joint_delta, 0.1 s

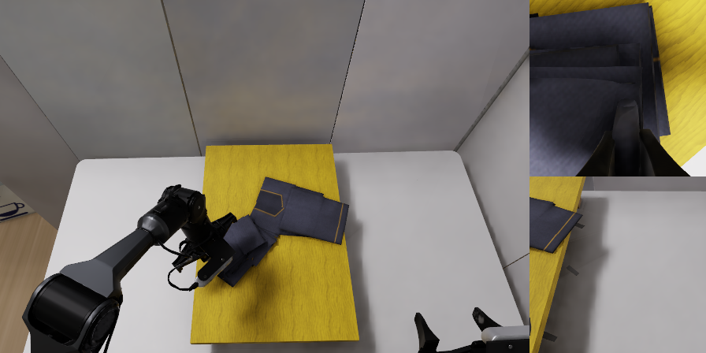R joints 6 -1 -27 -4 60 4, 113 -306 267, 88 5 -47, 5 -100 -1, 100. L joints -26 105 -72 -11 63 116, 286 124 123, -9 -14 -99, -69 73 -4, 12. Camera -12 15 941, 53 -1 -85, -2 -100 0

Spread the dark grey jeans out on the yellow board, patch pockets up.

L502501500506502496488
